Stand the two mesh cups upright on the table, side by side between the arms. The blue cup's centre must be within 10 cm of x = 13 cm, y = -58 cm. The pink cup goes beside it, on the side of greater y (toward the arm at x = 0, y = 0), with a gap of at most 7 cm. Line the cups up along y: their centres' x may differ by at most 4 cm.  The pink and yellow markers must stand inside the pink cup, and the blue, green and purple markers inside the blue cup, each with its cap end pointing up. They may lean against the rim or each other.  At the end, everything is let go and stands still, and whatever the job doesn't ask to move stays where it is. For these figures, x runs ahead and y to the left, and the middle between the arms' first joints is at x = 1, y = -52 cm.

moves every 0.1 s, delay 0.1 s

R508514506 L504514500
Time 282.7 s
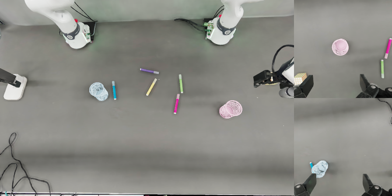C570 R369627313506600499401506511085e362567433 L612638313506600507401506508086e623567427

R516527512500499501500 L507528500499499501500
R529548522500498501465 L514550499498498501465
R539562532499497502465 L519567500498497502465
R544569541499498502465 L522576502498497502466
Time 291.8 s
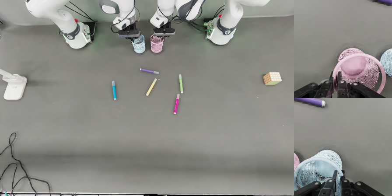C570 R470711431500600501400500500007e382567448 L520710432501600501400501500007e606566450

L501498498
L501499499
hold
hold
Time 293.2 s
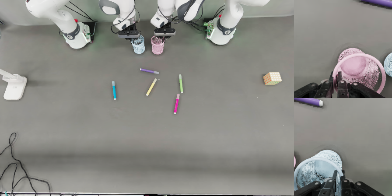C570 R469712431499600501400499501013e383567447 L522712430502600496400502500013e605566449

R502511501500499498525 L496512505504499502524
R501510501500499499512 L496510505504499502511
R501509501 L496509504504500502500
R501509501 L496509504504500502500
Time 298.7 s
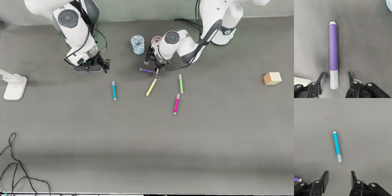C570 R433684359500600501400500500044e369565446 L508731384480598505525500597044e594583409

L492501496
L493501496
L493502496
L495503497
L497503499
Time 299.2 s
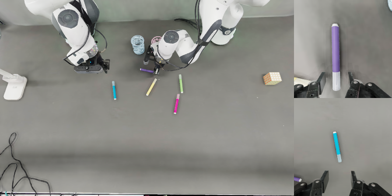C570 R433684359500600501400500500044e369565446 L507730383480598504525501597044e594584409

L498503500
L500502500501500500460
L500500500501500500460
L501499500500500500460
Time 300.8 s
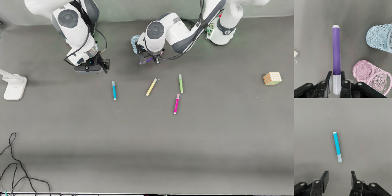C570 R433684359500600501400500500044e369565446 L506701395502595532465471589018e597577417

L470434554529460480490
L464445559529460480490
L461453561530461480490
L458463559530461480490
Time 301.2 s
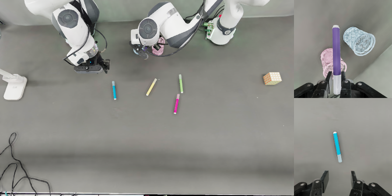C570 R433684359500600501400500500044e369565446 L500682408503583556425465556018e596577418

L457469556531461480490
L456475551531460480490
L457479547531460480490
L459486543530460479490
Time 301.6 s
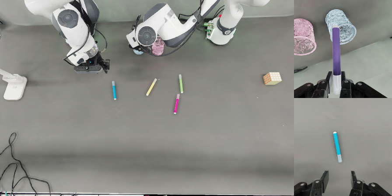C570 R433684359500600501400500500044e369565446 L489674423491565575403476509018e594578417

L461493541528460479490
L473509542520471485490
L484522542512483492490
L492518532507491497490
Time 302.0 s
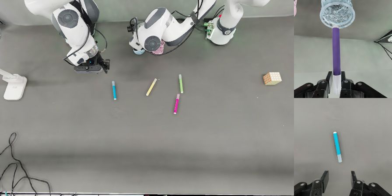C570 R433684359500600501400500500044e369565446 L479674434474549583404497472018e593579416

L494509521505494499490
L494500511504496501490
L493495505503496502490
L493494505503496502490
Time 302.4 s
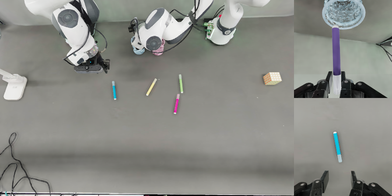C570 R433684359500600500400500500044e369565446 L479678439473548583405501469018e592580416

L493494505503497502490
L496496505502498502490
L498498504
L500499503
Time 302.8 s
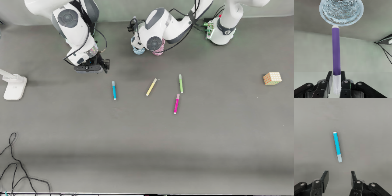C570 R433684359500600500400500500044e369565446 L477677440470546584406501466018e592580416

hold
hold
hold
hold
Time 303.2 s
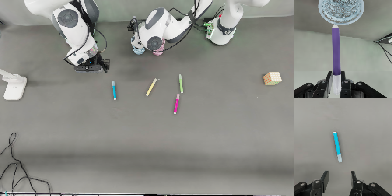C570 R433684359500600500400500500044e369565446 L477677441470545584406501466018e592580416

hold
hold
L500515497
L500531495
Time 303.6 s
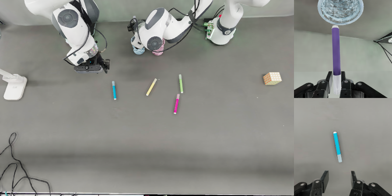C570 R433684359500600500400500500044e369565446 L477677441470545584406500466018e592580416

L499547493
L498559492
L497563492
L496563493
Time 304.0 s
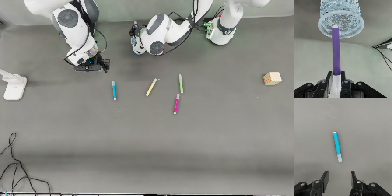C570 R433684359500600500400500500044e369565446 L478688439468546582407499464018e590583413

L496553494
L494543493500503499490
L494530494499503499514
L494522495499504499514
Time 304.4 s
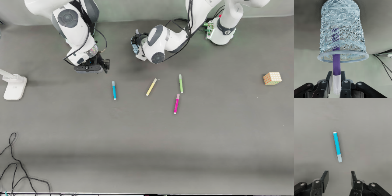C570 R433684359500600500400500500044e369565446 L479701437466545583407500463018e586590407

L495515496499504499514
L496513497499504499506
L497511497499504499500
L498511498499504499500
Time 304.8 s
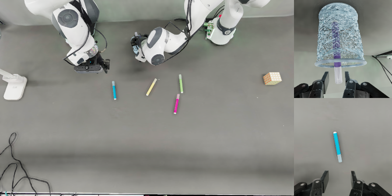C570 R433684359500600500400500500044e369565446 L478703437466544583407499462032e585592405

L498512498499504499500
L498512498499504499500
L500498491499504499500
L503482483
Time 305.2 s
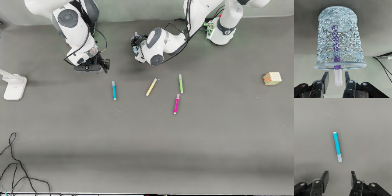C570 R433684359500600500400500500044e369565446 L478705436468546583407499464032e584592405

L518465466497501497500
L534453452492500494500
R515504501498503501500 L554453441486499491514
R530509502497505501500 L568457438481499490514
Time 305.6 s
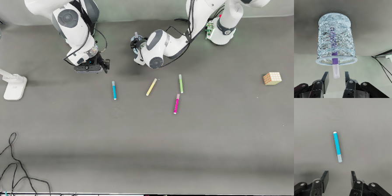C570 R433684359500600500400500501044e369565446 L480699426470549582406497467033e587590406

R553517503494509502500 L578467441478499488513
R570525502491511504500 L584477446477498488500
R581532500490513504500 L586484449477498488500
R589535497491513504500 L586488451478498488500
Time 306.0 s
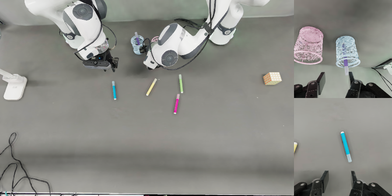C570 R446686362499600493401500511044e373566444 L498690404474568569405497468046e598578415

R590539494492513503500 L585489450478497488500
R589543491492514503500 L584489450478497489500
R587548489492514503500 L583489449477497489500
R585553490491514504500 L581489448477497490500
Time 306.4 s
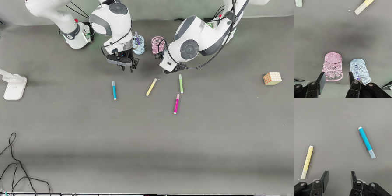C570 R470694365495598482403500526044e385571433 L520687386481583552405499468046e606571425

R580559490491515505500 L580489448477498490500
R576563488490515505500 L580490448477498491500
R566562486491513505500 L573491454480499493500
R557560485492511505500 L567492460483499494500
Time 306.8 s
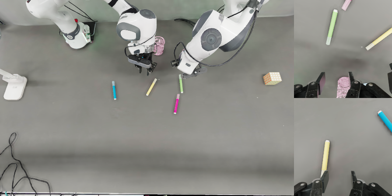C570 R493708368490596475408501540044e403582422 L542684367489594531406501466046e612567433

R537543483494507504500 L547494478489500496500
R522527482496504504500 L530496493493500497500
R509514482497502503500 L516498503496500499500
R502506482497501503500 L511499506
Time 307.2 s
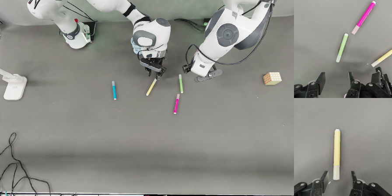C570 R504720368487595473412501547044e416594419 L553683358492597521406500465046e615566437

R500504485497501503500 L510499506
R499506488497500503500 L510499506
R500508491 L509498506
R502509494 L507498504
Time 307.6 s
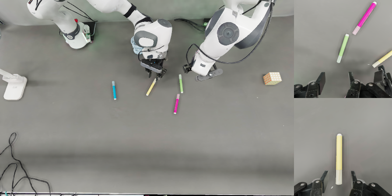C570 R504719365485594471412501547044e417595418 L554683359493598520406500465046e615565438

R502507497 L505498502
R501503498 L502499500
hold
R500497500 L498501498
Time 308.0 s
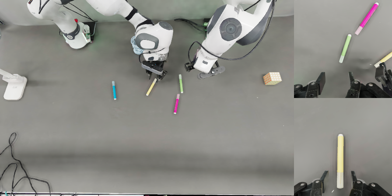C570 R504722364484594470412500547044e418597417 L556682360493598518406500465046e616565441

R499497501 L497502498
R498498502 L497502499
R498498502 L498502499
R498498502 L498502498
R498499502 L498502498
R498499502 L498502498
R498499502 L498501498
R498499502 L498501498
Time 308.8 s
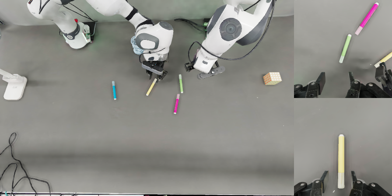C570 R505722363484594470412500547044e418598417 L556683360493598518406500465046e616565441

R498499502 L498500498
R498499502 L498499498
R498499501 L498498498
R499510502 L498498499
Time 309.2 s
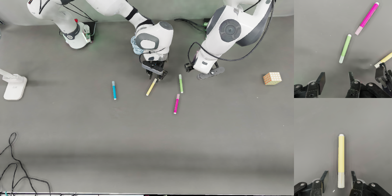C570 R505722363484594470412500547044e418598417 L556683360493598519406500465046e616565440

R501521504500501500500
R502527503
R505531502
R508529500
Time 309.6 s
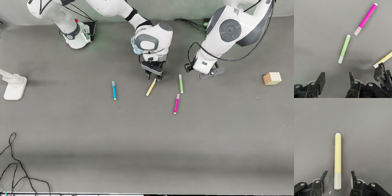C570 R503725364483594470412499548044e418598417 L556683359493598518406500465046e616565440

R509525499
R510517497
R510512496
R510508495
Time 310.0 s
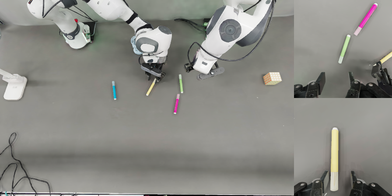C570 R503730366482594471412498548044e420600416 L556683359493598519406500465046e615565440

R511508495
R510508495
R510508495
R509507495
R508506496
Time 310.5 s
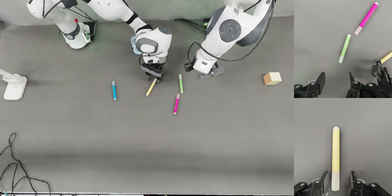C570 R503731365484594471412499548044e420601416 L556683359493598519406500465046e615565440

R506504497
R504501499
R501500499500500500460
R499499500500500500460
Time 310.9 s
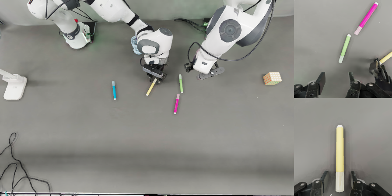C570 R505732364484594470412500548043e422603416 L556683359493598519406500465046e615565440

R498498500501500500460
R497499501501500500473
R497499501501500500484
R498500501501500500484
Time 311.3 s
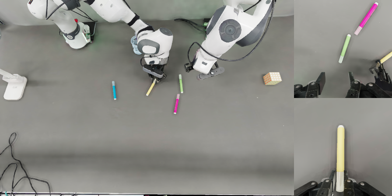C570 R506732364484594470412501548016e422603416 L556683359493598519406500465046e615565440

R498483505505500499484 L496512508496504499500
R498465508508499497490 L492524515491507498500
R500440521517498493490 L487546524484513496500
R499419534523497490490 L488563530478517495500
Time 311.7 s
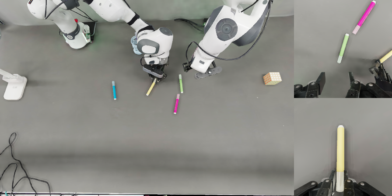C570 R507729365486595473412501548016e420601416 L553685361494599516405499469046e615565440

R495409547528496489490 L492575530475518494500
R490407556530496489490 L496577526475517494500
R486435545521496493490 L499557518482512497500
R487442550522496492490 L498551512487510499500
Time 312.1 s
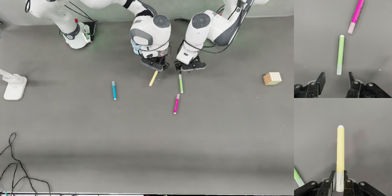C570 R510704375499600499412500547016e408590415 L550706368502600491401501488046e612566439

R490445559526495490490 L499545505489508500500
R491459549522496492490 L499536502491505501500
R491455551524495491490 L498525504496503502500
R492452558528495489490 L497514505
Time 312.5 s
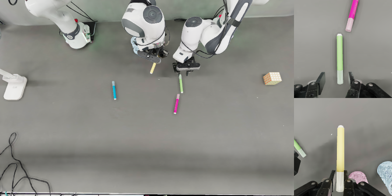C570 R511689388509597522410498545016e400583417 L550718369503598480400503496046e609568430

R494453569533495486490 L496503503
R494455571534495484490 L496498501
R493464571534495484490 L496497502
R492473571535495484490 L497498502
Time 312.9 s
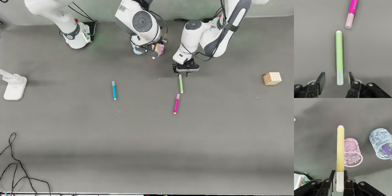C570 R512676406521582553409497541016e394580417 L550721370503598480400502498046e608569426

R493485571535495484490 L498498503
R495493570535495483490 L500498503
R499508562526497487490 L501499502
R503519553517498491490 L503499502
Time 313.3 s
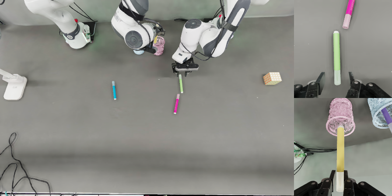C570 R510672426528556578407498536016e392580414 L549721370501598479400501498046e608570426

R505515535509499495490 L503499502
R506505521505500496490 L503499502
R506496511503501496490 L503499502
R505492506502501496490 L502498501
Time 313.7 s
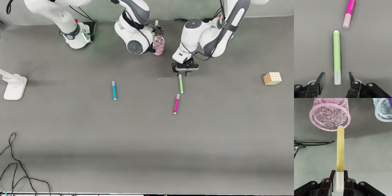C570 R510678435528547584406497533016e393583410 L549721370501598479400501498046e608569426

R505493505501501497490 L502498500
R504493505501501497490 L501498499
R503494505
R501496503
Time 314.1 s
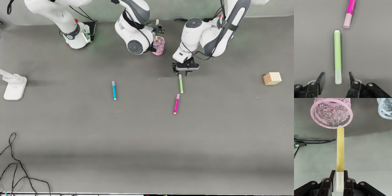C570 R511677436530545584406498534016e393583410 L549721370501598479400501498046e608569427

R499498501
R497500499
R497501499
R497501500
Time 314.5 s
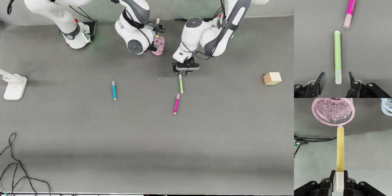C570 R512676437530544584406499534016e393583410 L549720370501598479400501498046e608569427

R498500501
hold
hold
hold
